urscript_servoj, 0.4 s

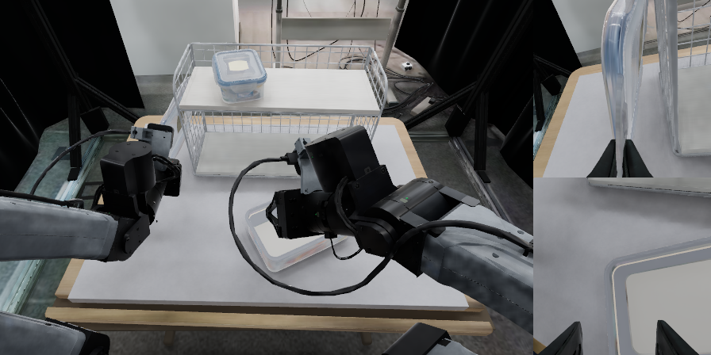R joints 35 55 37 -28 -6 22, 227 -52 140, 51 49 -71, 36 -87 -34, 46. L joints -14 81 21 41 -19 6, 376 193 115, 95 10 -31, 4 -98 -21, 5. Camera -72 -27 565, 66 1 -75, 1 -100 0
servoj([0.6027, 0.9604, 0.6507, -0.4907, -0.1091, 0.3875]) # right
rq_move(136) # right
servoj([-0.2407, 1.4164, 0.3652, 0.7219, -0.3339, 0.1110]) # left
rq_move(241) # left

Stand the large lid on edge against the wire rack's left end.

servoj([0.6942, 0.9917, 0.6418, -0.4425, 0.0218, 0.3751]) # right
rq_move(139) # right
servoj([-0.3032, 1.5301, 0.3655, 0.8324, -0.4566, 0.1009]) # left
rq_move(255) # left
